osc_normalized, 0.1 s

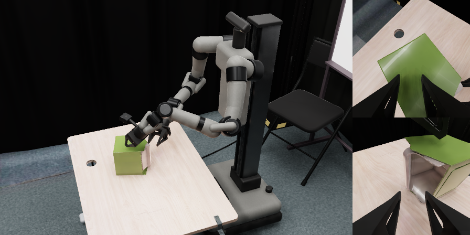R 440 75 91, 66 66 -36, 72 -70 2, 44. L 564 124 163, 41 -47 -78, -77 -63 -3, 38. Camera 846 1495 1245, -28 -77 -56, -94 34 0

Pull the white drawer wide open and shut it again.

[0.001, 0.013, 0.007, 0.008, 0.002, -0.005, 0.02, 0.000, -0.001, -0.016, -0.010, 0.014, 0.000, 0.11]
